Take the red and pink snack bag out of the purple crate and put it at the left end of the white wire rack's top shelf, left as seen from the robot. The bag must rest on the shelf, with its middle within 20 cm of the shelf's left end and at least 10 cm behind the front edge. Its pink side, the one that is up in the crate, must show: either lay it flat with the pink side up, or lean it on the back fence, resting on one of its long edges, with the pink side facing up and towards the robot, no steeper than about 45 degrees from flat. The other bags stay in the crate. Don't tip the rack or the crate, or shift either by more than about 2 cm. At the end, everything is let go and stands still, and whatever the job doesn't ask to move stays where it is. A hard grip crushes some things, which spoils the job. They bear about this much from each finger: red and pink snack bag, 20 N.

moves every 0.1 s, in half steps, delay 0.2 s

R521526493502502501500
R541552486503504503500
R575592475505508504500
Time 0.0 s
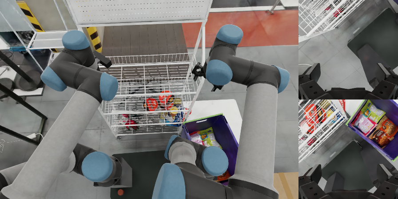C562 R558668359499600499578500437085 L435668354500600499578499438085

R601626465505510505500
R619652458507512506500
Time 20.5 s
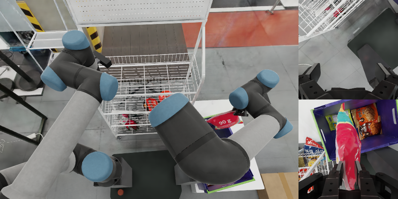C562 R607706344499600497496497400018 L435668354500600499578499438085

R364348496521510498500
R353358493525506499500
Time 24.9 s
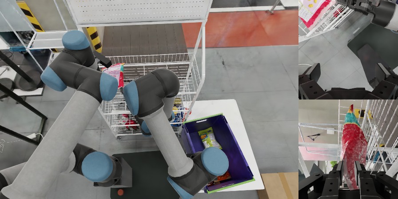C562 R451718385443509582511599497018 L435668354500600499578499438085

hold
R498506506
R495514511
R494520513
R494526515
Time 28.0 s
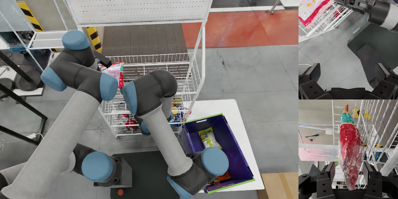C562 R450723386443509582511599496044 L435668354500600499578499438085

R549470426500500500510
R552456423500500500510
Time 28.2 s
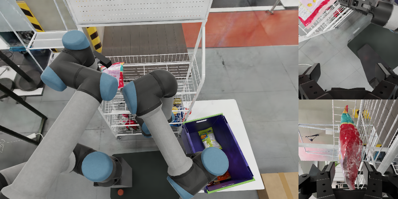C562 R452723384443509582511599496044 L435668354500600499578499438085

R555444422500500500520
R555436420500500500520
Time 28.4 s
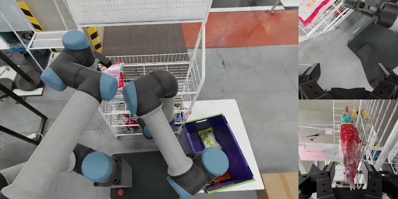C562 R455722379443510582511599496044 L435668354500600499578499438085

R542446439502500501515
R530460458502500501510
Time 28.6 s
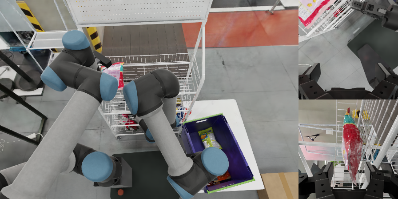C562 R458719375444510582511599496052 L435668354500600499578499438085

R517474476502500501505
R509484488
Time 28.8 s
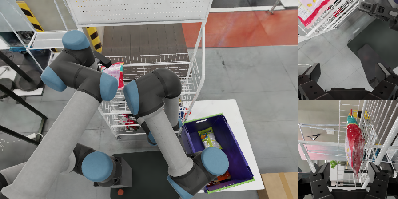C562 R461716371444510582511599496062 L435668354500600499578499438085

R504488493
R503490497
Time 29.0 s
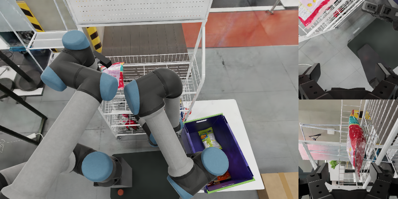C562 R462714369444510582511599496064 L435668354500600499578499438085

R501492498
R500494500
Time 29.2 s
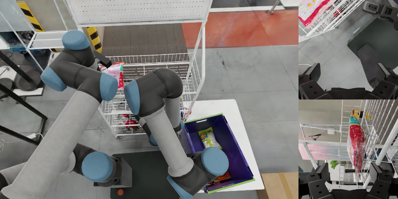C562 R463714368444510582511599496064 L435668354500600499578499438085

hold
hold
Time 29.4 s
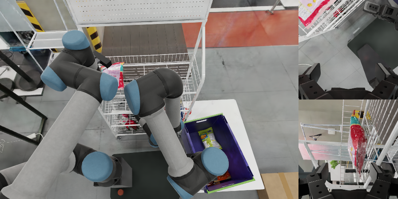C562 R463713368444509582511599496064 L435668354500600499578499438085

hold
hold
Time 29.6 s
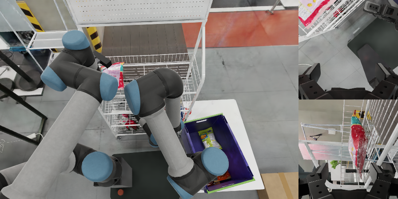C562 R463713368444509582511599497064 L435668354500600499578499438085

hold
hold
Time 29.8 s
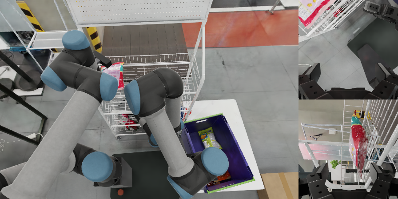C562 R463713368444509582511599497064 L435668354500600499578499438085

hold
hold
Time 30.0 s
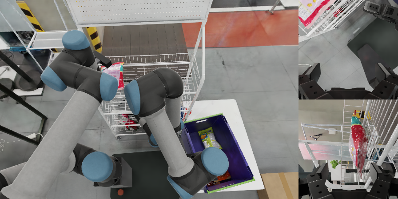C562 R463713368444509582511599497064 L435668354500600499578499438085

hold
hold
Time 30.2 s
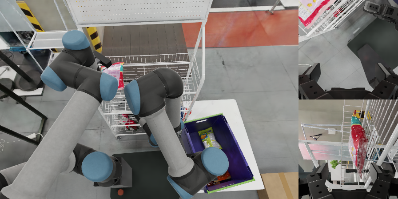C562 R463713368444509582511599497064 L435668354500600499578499438085

hold
hold
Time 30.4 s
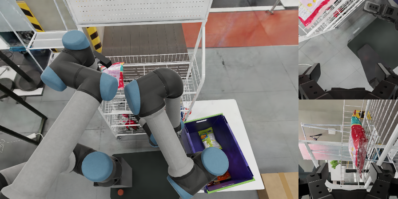C562 R463713368444509582511599497064 L435668354500600499578499438085

hold
hold
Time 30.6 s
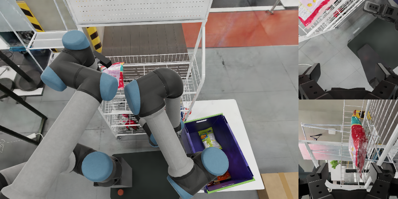C562 R463713368444509582511599497064 L435668354500600499578499438085

hold
hold
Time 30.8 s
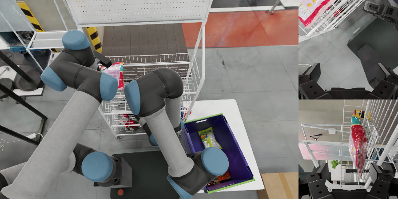C562 R463713368444509582511599497064 L435668354500600499578499438085

done
